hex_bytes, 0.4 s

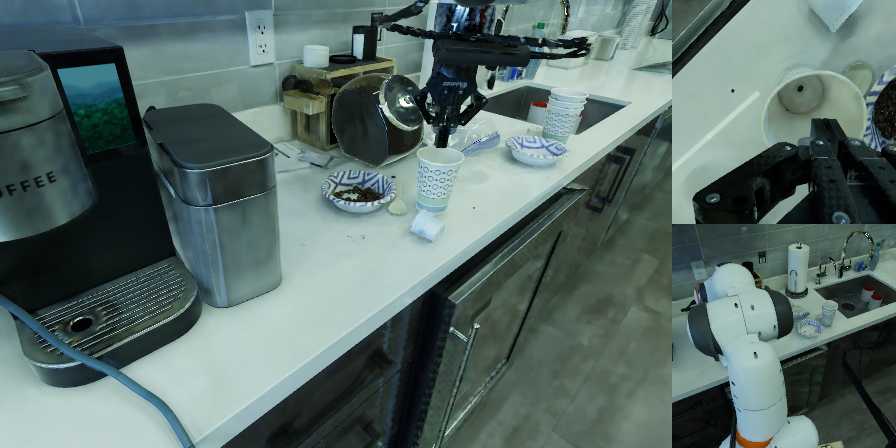R 198 258 684, -1 100 -3, -100 -1 -1, 7. Camera 404, 1 55 84, 100 -2 0

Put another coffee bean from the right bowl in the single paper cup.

8068058248017EC7F5FF8
